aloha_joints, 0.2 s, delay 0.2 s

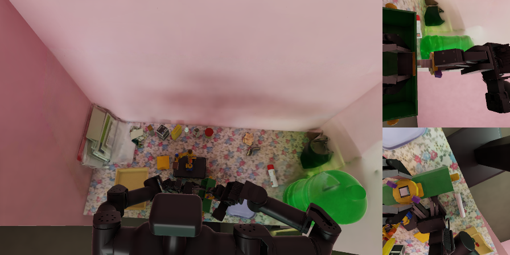R joints -26 -81 65 -143 31 -2 51, 220 -148 197, 6 42 -90, 43 80 41, 46. L joints -27 22 -88 -64 37 -44 -40, 224 -117 136, -20 -98 5, -98 20 -1, 40. Camera 65 -43 1399, 40 2 -92, 6 -100 1
[-0.470, 0.388, -1.535, -1.114, 0.650, -0.764, -0.696, 0.38, -0.453, -1.408, 1.127, -2.487, 0.538, -0.031, 0.884, 0.43]

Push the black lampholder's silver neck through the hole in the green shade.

[-0.470, 0.388, -1.535, -1.114, 0.650, -0.764, -0.696, 0.00, -0.444, -1.373, 1.142, -2.466, 0.563, -0.020, 0.890, 0.00]
